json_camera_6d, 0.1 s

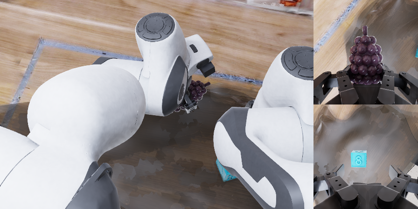R 211 91 918, 0 46 89, 29 85 -44, 85. L 62 -17 1069, 20 37 91, 47 78 -42, 44. Camera 1045, 0 -46 -89
{"right": {"position": [0.211, 0.091, 0.918], "rotation": [0.957, -0.254, 0.137, 0.289, 0.848, -0.444], "gripper": 0.085}, "left": {"position": [0.062, -0.017, 1.069], "rotation": [0.861, -0.509, 0.018, 0.469, 0.779, -0.415], "gripper": 0.044}}

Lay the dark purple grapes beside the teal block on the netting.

{"right": {"position": [0.211, 0.092, 0.918], "rotation": [0.958, -0.254, 0.137, 0.288, 0.848, -0.444], "gripper": 0.085}, "left": {"position": [0.054, 0.015, 1.055], "rotation": [0.844, -0.535, 0.032, 0.500, 0.765, -0.407], "gripper": 0.004}}
